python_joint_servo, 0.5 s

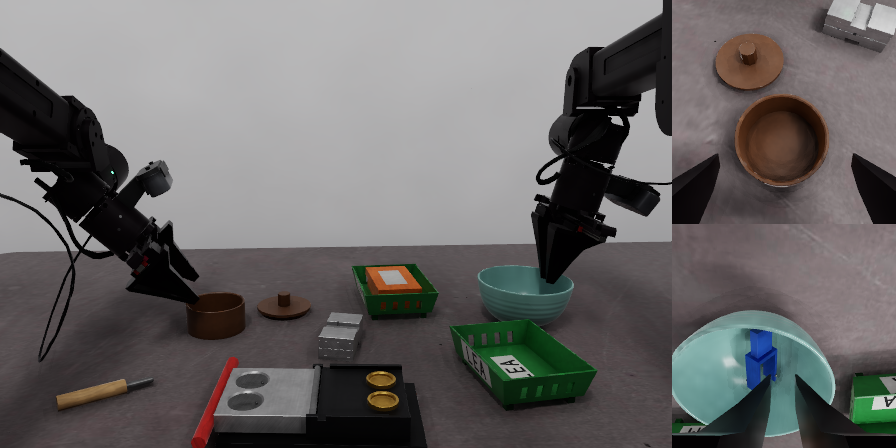R joints -7 135 125 -80 -14 84, 461 -312 76, 1 24 -97, -100 1 -1, 15. L joints -6 133 110 -52 42 70, 484 140 62, 11 -69 -71, -99 -16 1, 86. Camera -224 4 307, 97 -7 -23, -7 -100 0
right.servo_j([-0.115, 2.352, 2.189, -1.402, -0.248, 1.465])
right.gripper.move(0.015)
left.servo_j([-0.109, 2.318, 1.916, -0.911, 0.737, 1.217])
left.gripper.move(0.086)

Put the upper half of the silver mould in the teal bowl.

right.servo_j([0.099, 2.245, 2.150, -1.413, -0.118, 1.297])
right.gripper.move(0.027)
left.gripper.move(0.087)
